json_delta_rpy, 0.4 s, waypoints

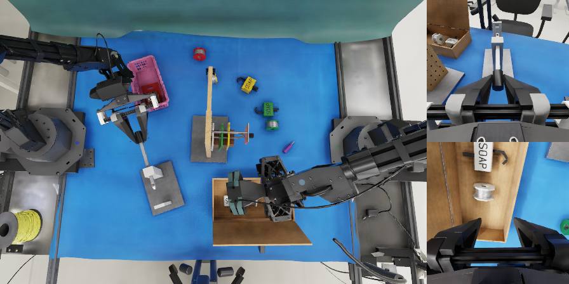R -125 -163 83, 0 4 -100, 99 16 1, 56. L 2 180 113, -88 -32 -34, -34 94 0, 18. Camera -132 -15 771, 19 0 -98, 2 -100 1

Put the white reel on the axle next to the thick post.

{"right": {"position": {"x": -30.3, "y": 23.9, "z": -18.3}, "rotation": {"roll": -1.3, "pitch": 0.5, "yaw": -9.4}}, "left": {"position": {"x": -0.1, "y": 0.1, "z": 0.2}, "rotation": {"roll": 0.0, "pitch": 0.1, "yaw": -0.1}, "grip": 0.21}}
